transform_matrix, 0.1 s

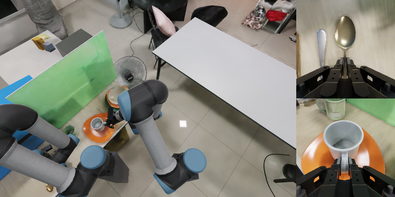R 285 288 73, -8 70 -71, 99 11 0, 12. L 13 587 20, 5 5 -100, 60 -80 0, 6. Camera -143 -17 1229, 49 1 -87, 3 -100 1
right matrix: -0.080 0.994 -0.078 0.285 0.703 0.112 0.703 0.288 0.707 0.002 -0.707 0.073; gripper: 0.012
left matrix: 0.796 0.603 0.054 0.013 0.601 -0.798 0.046 0.587 0.071 -0.004 -0.998 0.020; gripper: 0.006

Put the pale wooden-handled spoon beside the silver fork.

right matrix: -0.080 0.994 -0.077 0.286 0.705 0.111 0.701 0.288 0.705 0.002 -0.709 0.069; gripper: 0.004
left matrix: 0.796 0.603 0.054 0.013 0.601 -0.798 0.047 0.587 0.072 -0.005 -0.997 0.018; gripper: 0.002
